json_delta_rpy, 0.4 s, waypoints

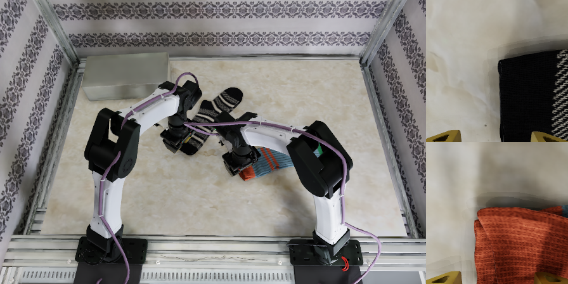R 261 -71 20, -1 -1 -100, 54 -84 0, 36. L 333 126 47, -5 4 -100, 80 -59 -7, 36. Camera -176 -5 966, 49 2 -87, 1 -100 -2

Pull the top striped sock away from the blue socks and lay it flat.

{"right": {"position": {"x": 0.0, "y": 0.0, "z": -0.1}, "grip": 0.39}, "left": {"position": {"x": 8.6, "y": -4.9, "z": -22.4}, "rotation": {"roll": -1.3, "pitch": -2.6, "yaw": 0.0}}}
